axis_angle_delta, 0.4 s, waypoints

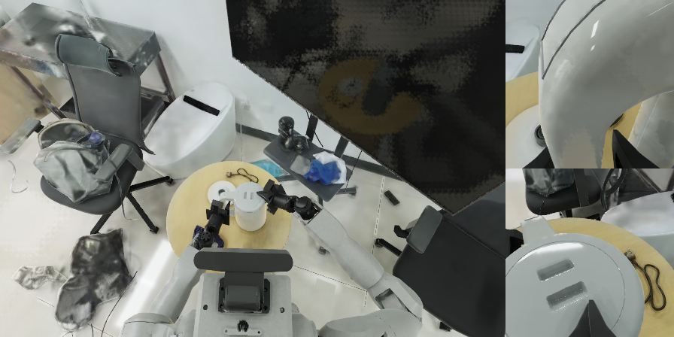R 518 -18 254, 45 79 -42, 87 -49 1, 0. L 527 131 140, 93 -25 -28, -26 -97 1, 34. Camera 36 -26 1295, 50 3 -87, 4 -100 -2

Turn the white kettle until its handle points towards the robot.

right position: -0.2 -0.1 -0.8; rotation: -0.45 0.89 0.08 1.3
left position: 0.2 0.1 0.2; rotation: 0.02 -0.04 -1.00 18.2; gripper: 3.5
